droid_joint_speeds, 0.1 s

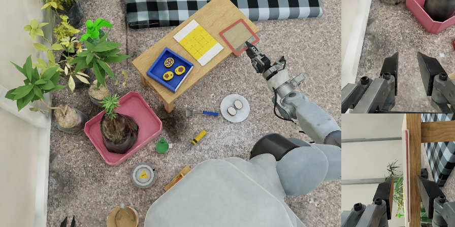R joints 81 -49 -144 68 132 -14 -50, 344 -584 244, 100 -10 0, 0 0 -100, 31. L joints 48 10 55 -119 -56 -19 -6, 271 314 250, 58 -41 -71, -58 -82 0, 23. Camera 96 18 1436, 19 -16 -97, -65 -76 0

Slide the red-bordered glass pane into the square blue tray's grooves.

[0.01, 0.00, 0.00, -0.01, -0.01, 0.00, 0.00, 1.00, 0.00, 0.00, 0.00, 0.00, 0.00, 0.00, 0.00, 0.77]
